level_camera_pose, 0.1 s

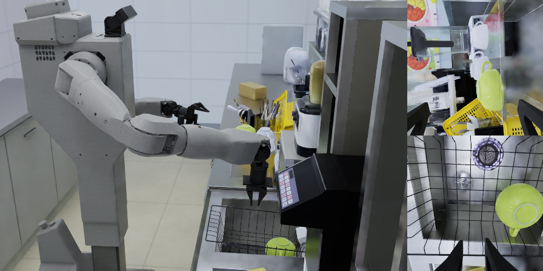R 183 777 1429, -6 100 4, 99 6 -9, 22. L 10 683 2093, 87 14 -48, -12 99 6, 89. Base. Head 0 55. Camera 915, 0 34 94, 100 0 0
R546694607494600504599506491022 L502671773587514452488599506089 B500500500 E500500

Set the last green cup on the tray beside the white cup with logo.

R548703594491600498599508487022 L502671773587514452488599506090 B500500499
